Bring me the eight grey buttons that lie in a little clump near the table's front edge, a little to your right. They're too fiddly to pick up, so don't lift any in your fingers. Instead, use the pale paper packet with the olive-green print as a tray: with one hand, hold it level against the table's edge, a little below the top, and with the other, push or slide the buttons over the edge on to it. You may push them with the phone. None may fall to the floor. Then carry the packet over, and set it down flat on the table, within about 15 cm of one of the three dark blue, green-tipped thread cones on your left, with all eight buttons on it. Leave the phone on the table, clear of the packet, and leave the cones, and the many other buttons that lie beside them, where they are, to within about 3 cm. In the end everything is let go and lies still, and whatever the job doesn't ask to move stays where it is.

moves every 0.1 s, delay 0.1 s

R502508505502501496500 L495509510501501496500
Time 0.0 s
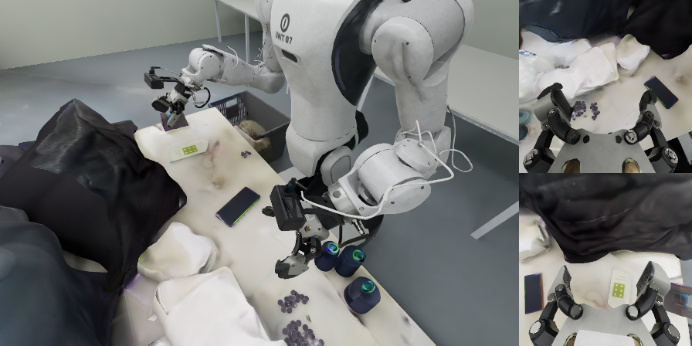C547 R416614421434559453442500581121e516606494 L506607302420558482479501598120e610595366

R503516509505502492500 L490518520502501492500
R504528516508503486500 L480529538503503487500
R505535521511503483500 L474537549504504483500
R505538524512504482500 L470539556505505483500
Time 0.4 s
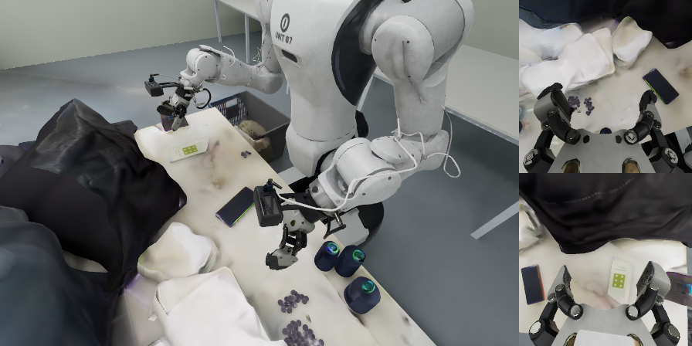C547 R419625427446576463444501583121e512606493 L501619314433573485480502598120e606597365

R505537523512505482500 L470540555505504483500
R506538522511504481500e473493508 L470541555505503481500e461512486
R506538522511504481500e460483527 L470540555506502480500e453511486
R505538525513504482500 L470539554505501477500
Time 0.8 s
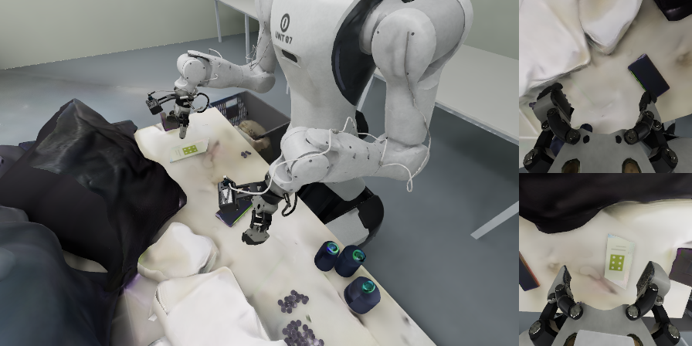C547 R423641435468592478451504587121e501602496 L491636335456589491483501598120e591599355

R505538526514503482500 L470539554506499476500
R505537526513502482500e451466521 L478545544502499471500e407448387
R503536527513503483500 L480547539500498469500e392451438
R500525520510503488500 L483535522497497475500e412465477
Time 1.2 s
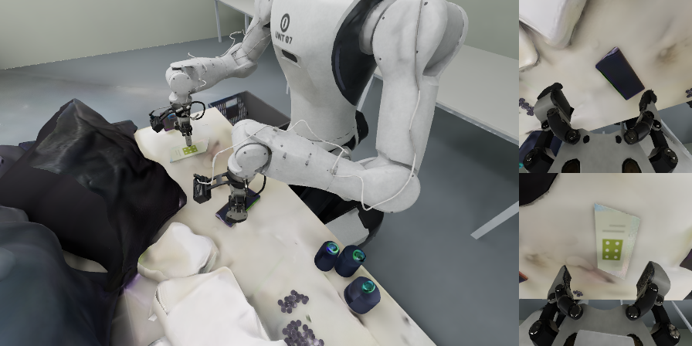C547 R426656445493600495455501589121e485592506 L481651359487599504479494598120e567592332

R501516512506502492500e481487498 L483520509496498485500e442480502
R499507506503501497500 L491508505499499494500
R498502504 L497502502
hold
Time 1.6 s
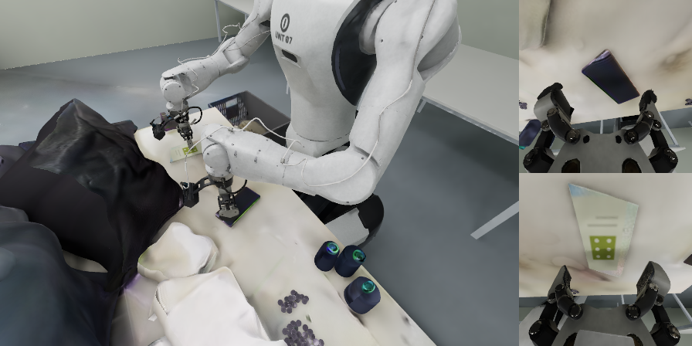C547 R427661448500600501457500590121e479588505 L477656361500600500477500597120e548585328

hold
hold
Le495490491
Le489479482
L500500495e486472479
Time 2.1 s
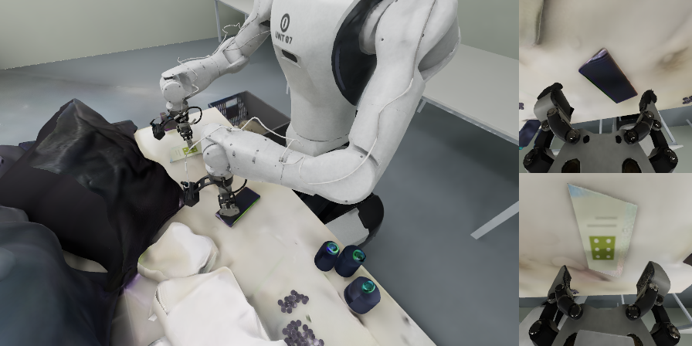C547 R427661448500600501457499590121e479588505 L477656363500600501477499597120e546582326

L500500495e484470480
L500500494e482466482
L499501491497500501500e480462483
L501501489497499500500e479459485
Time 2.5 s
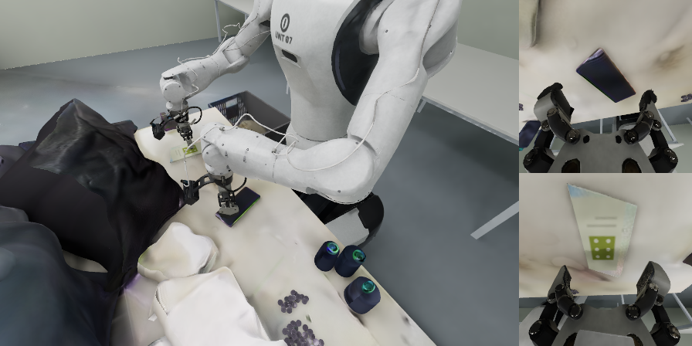C547 R427661448500600501457499590121e479588505 L477656364500600502479498598120e541573321

L502501490497498500500e477457487
L502501492e474452490
L502501493e469445493
L503501492e465439496
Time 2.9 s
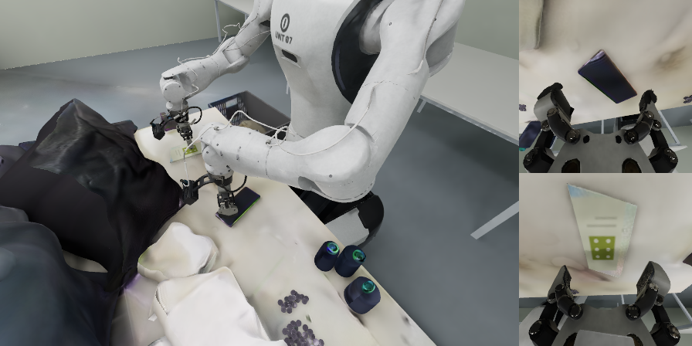C547 R427661448500600501457499590121e479588505 L476656364499600502480498598120e536566319

L503501490498497499500e462432500
L503502486497496499500e459426504
L503502483497495499500e456420509
L503502479496494499500e453415515
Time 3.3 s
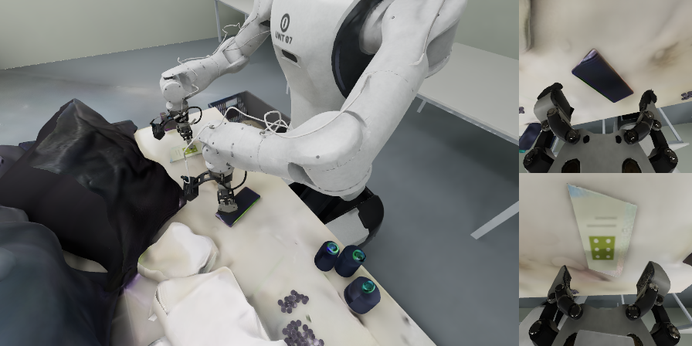C547 R427661448500600501457499590121e479588505 L477656368499600504483496599120e532560319

L503502475495493499500e451410522
L502501470494492500500e450409527
L501501466493490500500e456415525
L500501461493489500500e461421523
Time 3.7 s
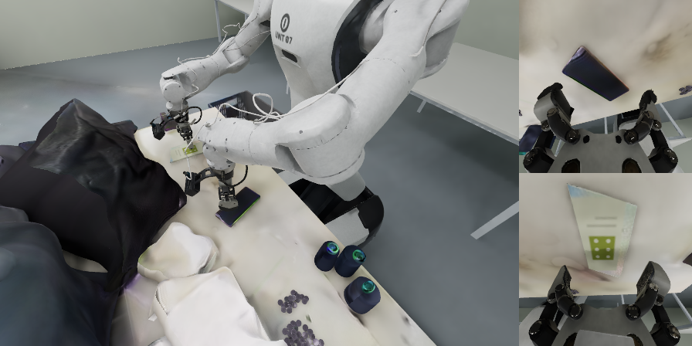C547 R427661448500600501457499590121e479588505 L478656372501600507488493599120e527553321

L499501457492488501500e466428521
L497500454491487501500e471434518
L496500452491487501500e476441516
L495499452491487502500e480448513
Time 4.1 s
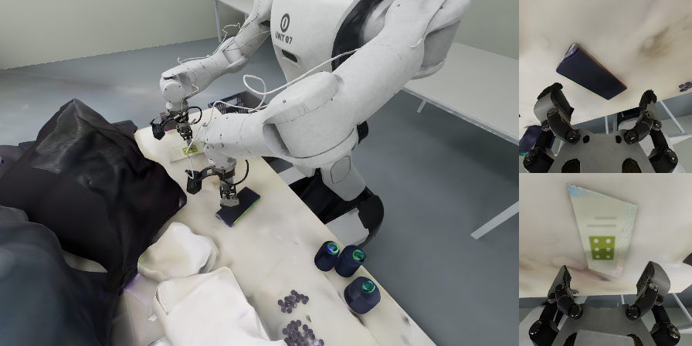C547 R427661448500600501457499590121e479588505 L479657374502600508489493599120e522546323

L494499452491487502500e485455510
L494498453491487502500
L494498456491488502500
L497499464493489501500e494474505
